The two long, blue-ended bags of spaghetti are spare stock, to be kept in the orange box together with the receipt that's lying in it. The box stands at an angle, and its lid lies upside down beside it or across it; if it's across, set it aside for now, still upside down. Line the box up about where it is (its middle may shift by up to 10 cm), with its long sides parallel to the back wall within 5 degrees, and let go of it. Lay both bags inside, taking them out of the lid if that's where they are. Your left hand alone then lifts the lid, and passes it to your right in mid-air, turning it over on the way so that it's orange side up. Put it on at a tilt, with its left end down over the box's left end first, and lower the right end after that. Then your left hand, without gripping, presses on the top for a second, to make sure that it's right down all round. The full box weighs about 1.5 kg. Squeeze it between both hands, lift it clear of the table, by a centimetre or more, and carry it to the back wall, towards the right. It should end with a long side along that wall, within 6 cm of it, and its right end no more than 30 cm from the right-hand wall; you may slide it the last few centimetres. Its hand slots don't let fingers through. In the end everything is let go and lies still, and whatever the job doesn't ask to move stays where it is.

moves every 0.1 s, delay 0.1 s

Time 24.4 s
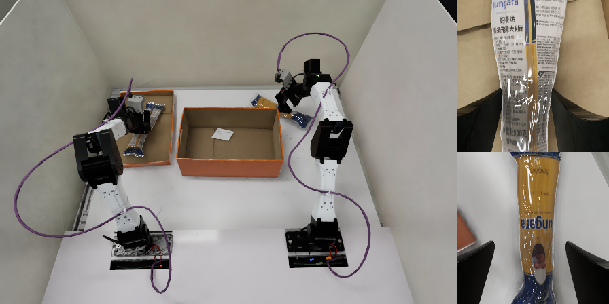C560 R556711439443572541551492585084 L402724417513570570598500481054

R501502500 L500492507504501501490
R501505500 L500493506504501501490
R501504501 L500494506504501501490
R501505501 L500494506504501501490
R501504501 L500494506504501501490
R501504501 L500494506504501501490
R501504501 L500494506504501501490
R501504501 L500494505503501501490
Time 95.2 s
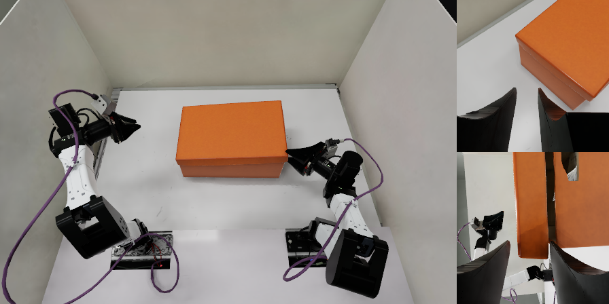C560 R549688359433512573513599496046 L421663377571522567569499428024

R499513485495494497500
R498513486495494496500
R499515487494494495500
R500515488494494494500
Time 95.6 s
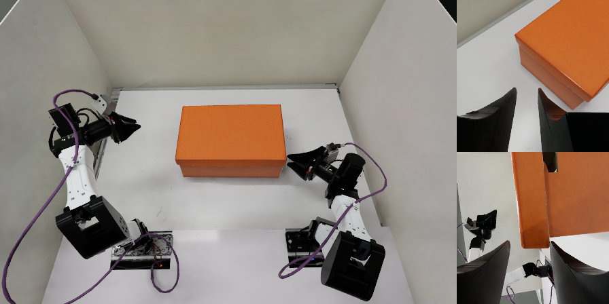C560 R550693356433519572517598490046 L421663377571522567569499428024

R499508491496494495500
R500506490497495496500
R500506489497495497500
R502505489497495498500
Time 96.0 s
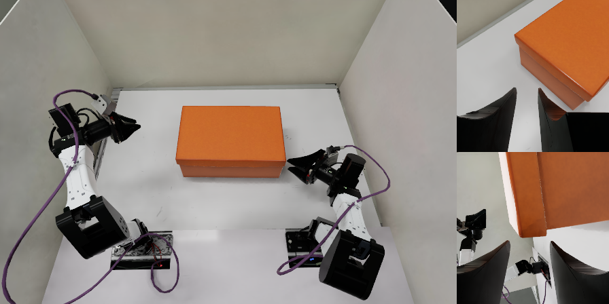C560 R552697354434526570522596485046 L421663377571522567569499428024

R501502489498495498500
R499498491499494499500
R498497490499494500500
R499496490499494500500
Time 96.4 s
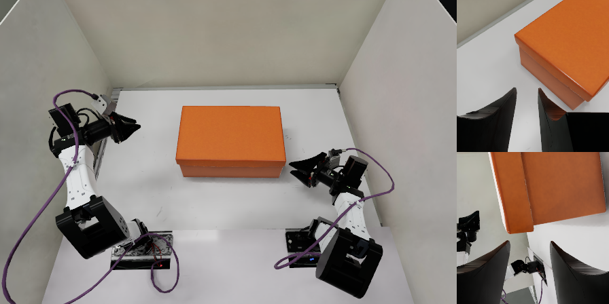C560 R554700352435530570525595483046 L421663377571522567569499428024

R500496489499495500500
R498496491500495501500
R496495492500494502500
R494493494501494502500
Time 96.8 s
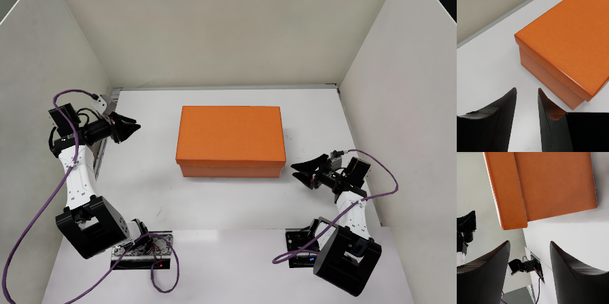C560 R555701351435532569527595481046 L421663377571522567569499428024

R494492495501495503500
R494490496501495502500
R494490496502495503500
R494490496502495503500
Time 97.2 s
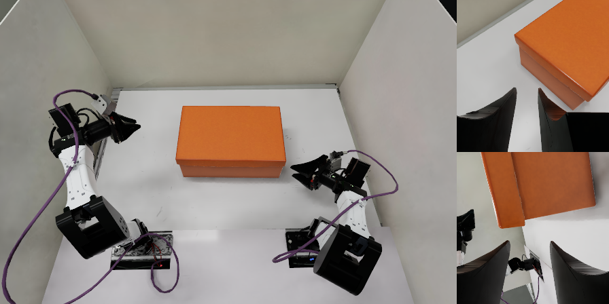C560 R555701350435532568527594481046 L421663377571522567569499428024

R495490497502495502500
R495490497502495502500
R495490497502496502500
R495490497501496503500
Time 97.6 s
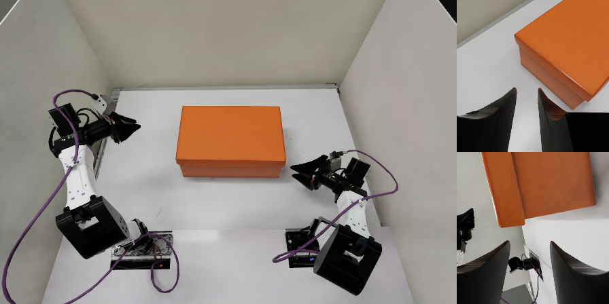C560 R555701350434532568527594481046 L421663377571522567569499428024

R495490497501496503500
R495490497501496503500
R495490497501496503500
R495490497501496503500
R495490497501496503500
R495491498501496502500
R496493498501497502500
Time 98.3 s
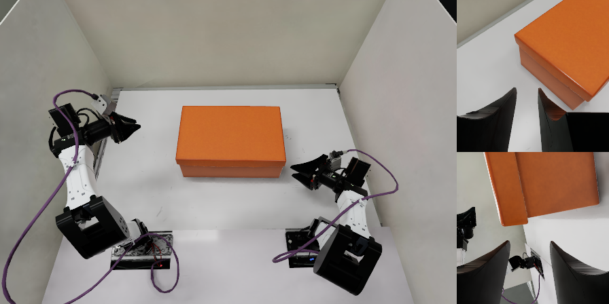C560 R555700350433531567526595482046 L421663377571522567569499428024

R498497498
R498499498
hold
hold
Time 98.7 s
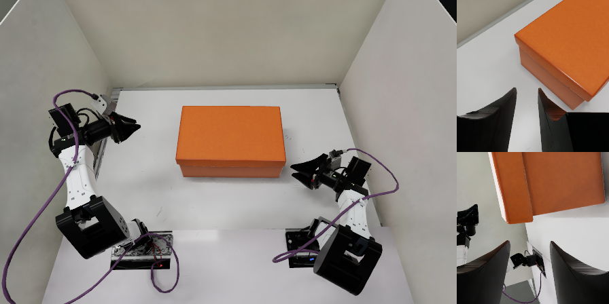C560 R554699350432530567525595483046 L421663377571522567569499428024

hold
R502495507502497498538 L511501502498500502500
R505489514505496495538 L521503504496501504500
R507485524508493492528 L534505507493501507500
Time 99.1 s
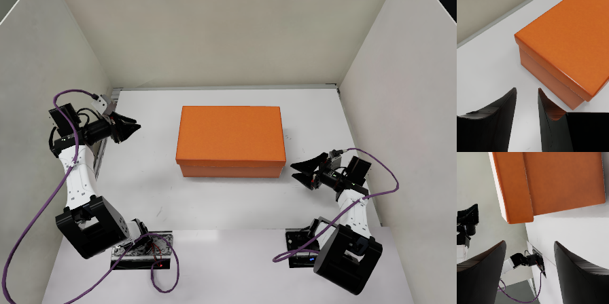C560 R555697351432530567526595484083 L424664377572523566568499426024

R505485528510491490500 L539505509491499509500
R504487529510490488500 L539504510490497511500
R502494520507493491500 L522499508494494509500
R502499521507494490500 L519496510494493509500
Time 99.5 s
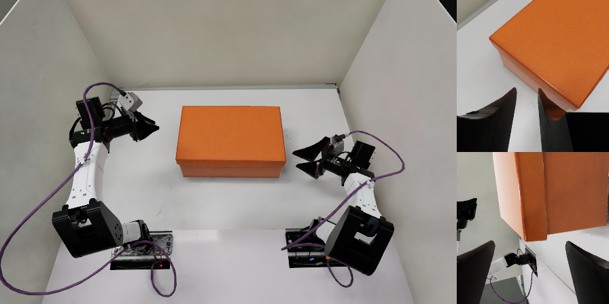C560 R557692360428530563535594496084 L440667378574534557562498421024

R501503523507494489500 L521498512493493510500
R501503531508492487500 L531498513492494511500
R502504525507495488500 L524498511494495508500
R503506526508496487500 L520502511493493508500
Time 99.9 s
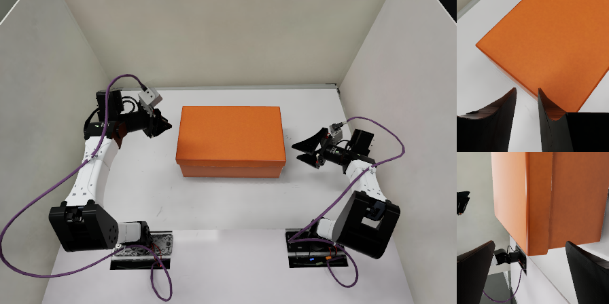C560 R557691367425531559541591505084 L451668380572544554561499420024

R502508527508495486500 L520503512493492509500
R502508535510494485500 L531501514493494511500
R502508528507496488500 L525498511495495508500
R502510524507496488500 L522500512494493508500
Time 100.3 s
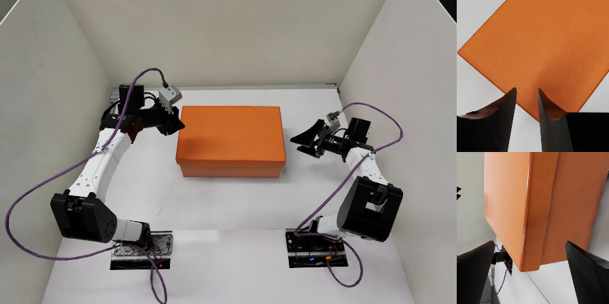C560 R557692375424534556549586514084 L462671382568553550560498420024

R502508525508496488500 L521501512494492509500
R501507530509495486500 L531500514494493510500
R501509523506497489500 L526499510496495508500
R501509514503499491500 L523500510496494508500
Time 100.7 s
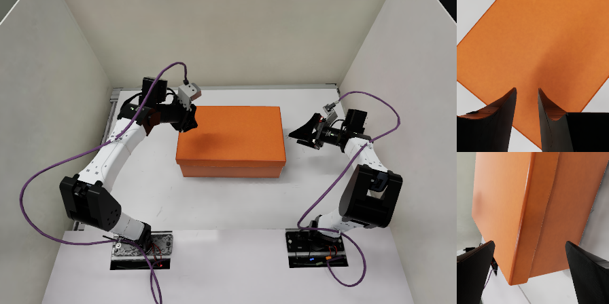C560 R558692382424536555555580524084 L472673384563562546560498420024

R502508508501500494500 L523500510495493508500
R501507507501500494500 L532499513495493509500
R501507506501500495500 L526499509497495507500
R500507504500501496500 L524502507496494508500
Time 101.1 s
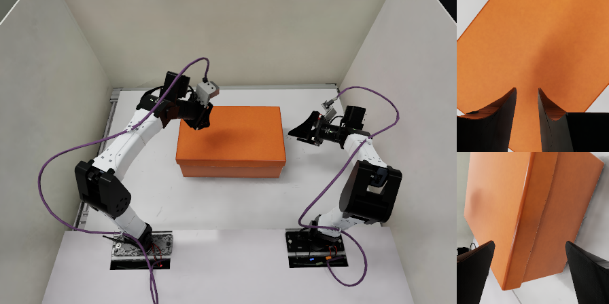C560 R558693384425537555557578526084 L483675386558569543561498421024

R500507503499501497500 L523502507496493508500
R500506503499501497500 L530498511496493508500
R500506503499501497500 L537505509495495509500
R500506503499501497500 L536511506494495510500
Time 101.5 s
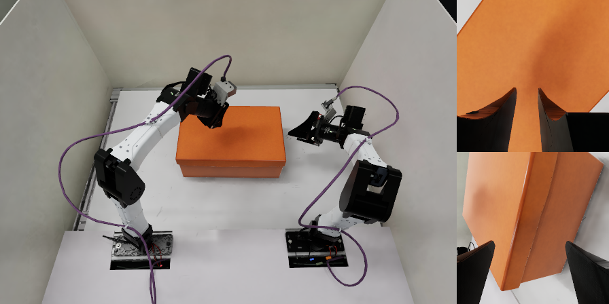C560 R558693384425537555557578526084 L494677387553575539561498421024

R500506503499501497500 L524510505495494509500
R500506503499501497500 L511516504497494507500
R500506503499501497500 L501521502499494504500
R501504503 L496520504501494502500
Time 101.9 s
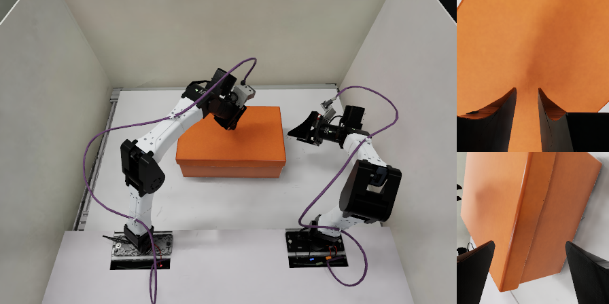C560 R558694384426539554559577526084 L501684387547581535562498421024

R501502502 L497521505502495501500
L499505508506495499500
L500500510507496498500
L499502508505496499500
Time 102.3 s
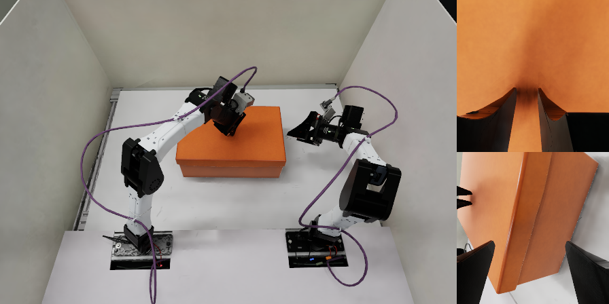C560 R558694384426540555560576525084 L501691387545582534563498422024

L498504506503496501500
L496508504500496503500
L494512501498496504500
L491519497496497506500
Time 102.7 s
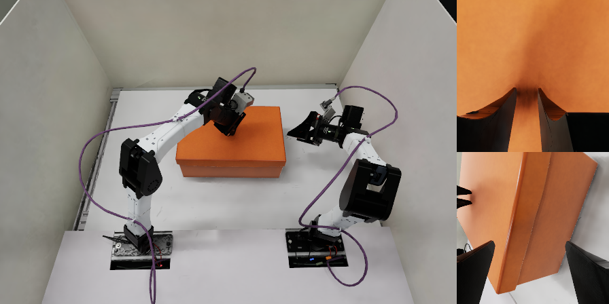C560 R558694385426540555560576525084 L501691387546581535563498422024

L488525495494497508500
L487529493493496509500
L485532491491496510500
L484535489490497511500
L483537488489497512500
L482539487489496513500
L481542486488496513500
L480544484487496514500
L480546483486497514500
L480546483486497514500
L480545483486497514500
L479545483486497514500
L479545483486497514500
L479545483486497514500
L479545483486497515500
L479545483486497515500
L480545483486497514500
L480545484487497514500
L480545484487497514500
L479545484487496514500
L479545483486496514500
L479545483486497514500
L479545483486497514500
L479545483486497514500
L479545483486497515500
L481538485488497514500
L482531487489497512500
L487513492492497509500
L491495496495497506500
L489479501498496503500
L488462505501495499500
L477457508501491493540
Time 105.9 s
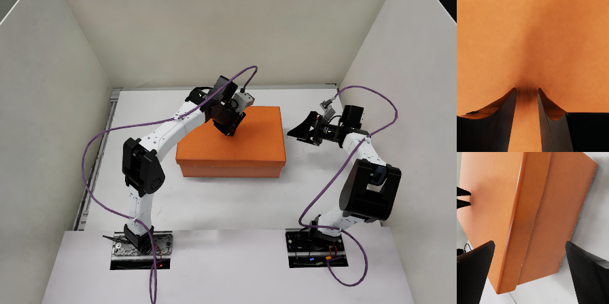C560 R558694385426540555560576525084 L500689386544584532563497423024

L467458510500489489540
L465472507497489490540
L458474503496488489522
L459475497495489488518
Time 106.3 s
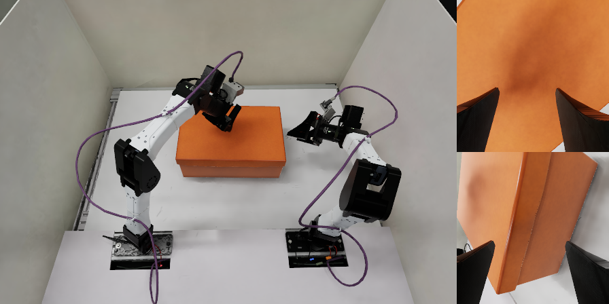C560 R558694385426540555560576525084 L491682390547581535570490429077

L461478495494490487508
L457477498495488486500
L456479498494488485500
L461482496495489486500
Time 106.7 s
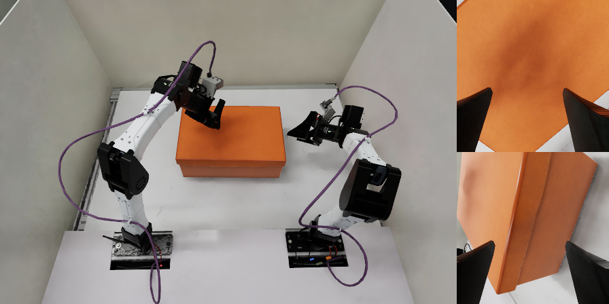C560 R558694385426540555560576525084 L478680390551579533575477439084

L461482497495489485500
L461484496494489484500
L468484497496490485500
L465488497495489484500
